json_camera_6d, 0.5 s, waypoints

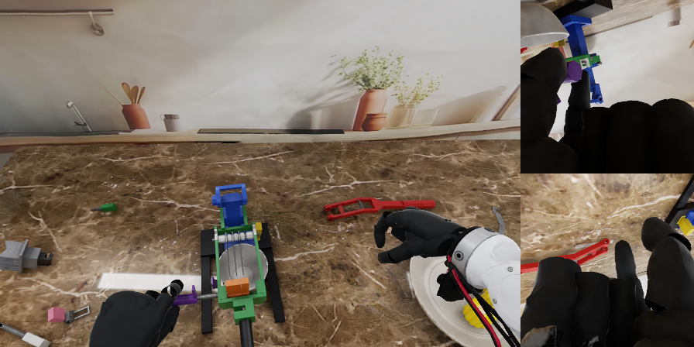R 220 140 553, -81 38 45, -24 49 -84, 19, tips 8 -134 197, 17 -156 186, -25 -133 94, -8 -135 88, 8 -125 80. L -142 217 513, 64 2 77, -11 -99 12, 13, tips 0 138 196, 5 154 185, -23 131 94, -13 128 84, 4 124 76. Camera 625, 0 -69 -73
{"right": {"position": [0.220, 0.140, 0.553], "rotation": [0.539, 0.786, 0.304, -0.242, 0.490, -0.838], "gripper": 0.019, "thumb": [0.008, -0.134, 0.197], "index": [0.017, -0.156, 0.186], "middle": [-0.025, -0.133, 0.094], "ring": [-0.008, -0.135, 0.088], "little": [0.008, -0.125, 0.080]}, "left": {"position": [-0.142, 0.217, 0.513], "rotation": [-0.762, 0.159, 0.628, -0.107, -0.987, 0.120], "gripper": 0.013, "thumb": [0.000, 0.138, 0.196], "index": [0.005, 0.154, 0.185], "middle": [-0.023, 0.131, 0.094], "ring": [-0.013, 0.128, 0.084], "little": [0.004, 0.124, 0.076]}}

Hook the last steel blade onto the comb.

{"right": {"position": [0.409, 0.120, 0.618], "rotation": [0.686, 0.727, -0.017, -0.524, 0.478, -0.704], "gripper": 0.023, "thumb": [0.008, -0.134, 0.197], "index": [0.017, -0.156, 0.186], "middle": [-0.025, -0.133, 0.094], "ring": [-0.008, -0.135, 0.088], "little": [0.008, -0.125, 0.080]}, "left": {"position": [-0.142, 0.217, 0.513], "rotation": [-0.761, 0.160, 0.628, -0.108, -0.987, 0.120], "gripper": 0.000, "thumb": [-0.001, 0.138, 0.196], "index": [0.005, 0.154, 0.185], "middle": [-0.023, 0.131, 0.094], "ring": [-0.013, 0.128, 0.084], "little": [0.004, 0.124, 0.076]}}
